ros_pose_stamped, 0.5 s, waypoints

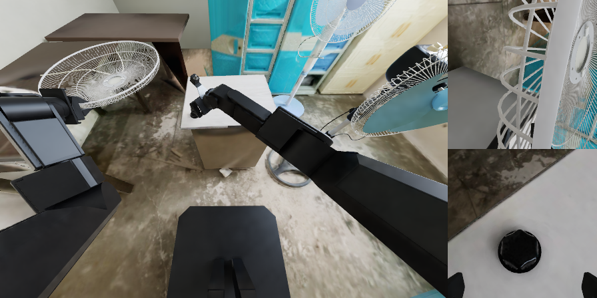R 681 134 85, 47 58 -66, 78 -63 1, 80. L 585 510 170, 79 0 -61, 61 1 79, 15. Base. Camera 220 24 486, 50 -1 -87, -1 -100 0
right_pose: {position: {x: 0.6806, y: 0.1335, z: 0.0849}, orientation: {x: -0.822, y: -0.395, z: -0.372, w: 0.175}}
right_gripper: {position: 0.0796}
left_pose: {position: {x: 0.5848, y: 0.5099, z: 0.1702}, orientation: {x: 0.633, y: 0.636, z: 0.311, w: 0.314}}
left_gripper: {position: 0.0145}
base: {forward: 0.0000, left: 0.0000, turn_left: 0.000}

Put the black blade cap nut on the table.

right_pose: {position: {x: 0.7121, y: 0.1639, z: 0.0202}, orientation: {x: -0.826, y: -0.393, z: -0.365, w: 0.172}}
right_gripper: {position: 0.0794}
left_pose: {position: {x: 0.5849, y: 0.5098, z: 0.1701}, orientation: {x: 0.633, y: 0.636, z: 0.311, w: 0.314}}
left_gripper: {position: 0.0000}
base: {forward: 0.0000, left: 0.0000, turn_left: -0.001}
